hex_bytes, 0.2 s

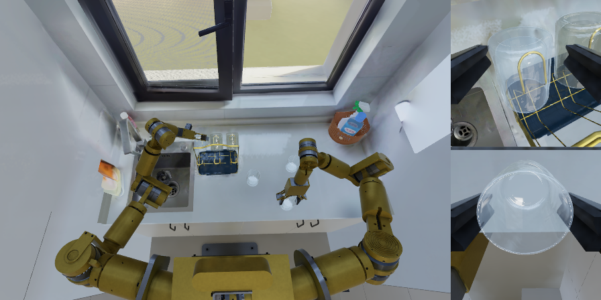R 291 1138 279, 1 99 -14, 100 -1 2, 66. L -153 1049 602, 35 87 35, 92 -25 -31, 77. Camera 1189, -2 89 45, 100 2 0

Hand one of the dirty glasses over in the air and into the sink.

7EC809781800800800B7281E7F97A3800800800245
